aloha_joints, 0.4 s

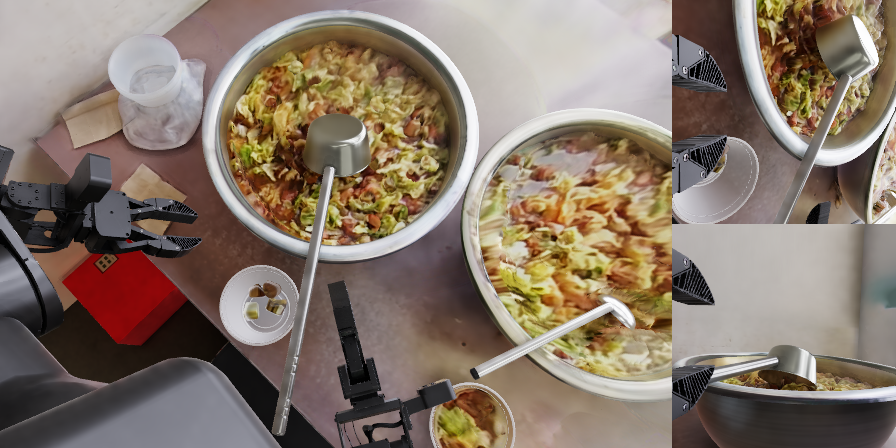R joints -18 -42 94 -108 -112 -31 25, 253 78 222, 56 83 -3, 4 -6 -100, 53. L joints 37 105 -59 -116 54 -51 14, 164 330 205, 56 -49 -67, -52 -84 17, 39. Camera 171 10 962, 21 19 -96, 67 -74 0
[0.650, 1.838, -1.032, -2.024, 0.937, -0.892, 0.240, 0.37, -0.307, -0.737, 1.639, -1.884, -1.963, -0.539, 0.444, 0.51]

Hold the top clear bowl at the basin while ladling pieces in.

[0.656, 1.883, -1.072, -2.015, 0.955, -0.955, 0.222, 0.38, -0.306, -0.766, 1.634, -1.937, -1.952, -0.541, 0.421, 0.51]
